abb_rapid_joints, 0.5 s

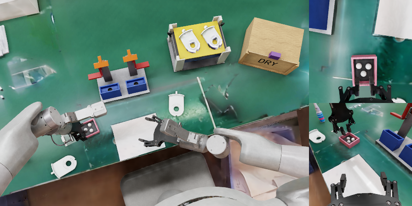R joints 1 46 -57 -113 27 7 -4, 309 19 83, 54 75 -40, 81 -58 0, 70. L joints -91 49 128 -92 -42 28 -37, 394 236 49, 3 -18 -98, -99 -12 -1, 20. Camera 173 37 1036, 22 -8 -97, -33 -94 0
T_ROB_R: MoveAbsJ [0.8,45.5,-57.1,-112.8,26.6,6.8,-3.6], vmax, fine, tool0;
T_ROB_R: g_MoveTo 69.8;
T_ROB_L: MoveAbsJ [-91.2,49.5,127.6,-92.0,-41.8,28.2,-37.0], vmax, fine, tool0;
T_ROB_L: g_MoveTo 20.5;

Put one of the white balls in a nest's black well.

T_ROB_R: MoveAbsJ [0.9,45.5,-57.1,-112.8,26.6,6.9,-3.6], vmax, fine, tool0;
T_ROB_R: g_MoveTo 70.6;
T_ROB_L: MoveAbsJ [-90.9,49.3,127.7,-92.0,-41.9,28.4,-37.0], vmax, fine, tool0;
T_ROB_L: g_MoveTo 20.7;
